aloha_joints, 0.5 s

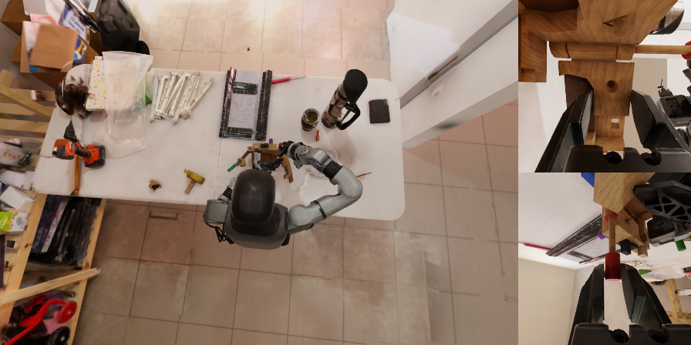R joints -93 -76 70 -20 -80 -44 7, 304 -64 184, 42 49 -76, -75 66 0, 16. L joints -15 12 -24 1 -96 29 -5, 260 -72 95, 57 -82 1, 0 1 100, 40. Camera -8 -13 1044, 21 3 -98, 12 -99 -1
[-0.259, 0.202, -0.412, 0.013, -1.675, 0.498, -0.093, 0.49, -1.631, -1.329, 1.214, -0.355, -1.395, -0.774, 0.123, 0.19]

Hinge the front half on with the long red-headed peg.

[-0.259, 0.202, -0.412, 0.013, -1.675, 0.498, -0.093, 0.31, -1.604, -1.316, 1.225, -0.362, -1.422, -0.745, 0.132, 0.13]
